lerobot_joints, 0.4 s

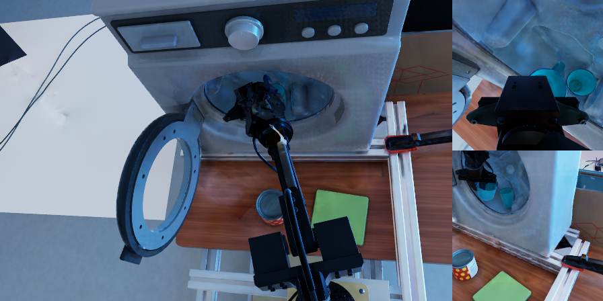R joints 16 3 20 31 39 -35, 342 157 187, 39 43 -81, 56 -81 -16, 9. Camera -1 -2 824, 36 26 -90, 11 -97 -23
{"j1.pos": 16.4, "j2.pos": 2.8, "j3.pos": 19.5, "j4.pos": 30.6, "j5.pos": 38.6, "j6.pos": -34.7, "grip.pos": 18}

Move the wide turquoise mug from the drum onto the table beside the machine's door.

{"j1.pos": 19.4, "j2.pos": -7.2, "j3.pos": 32.9, "j4.pos": 33.9, "j5.pos": 38.1, "j6.pos": -50.0, "grip.pos": 0}
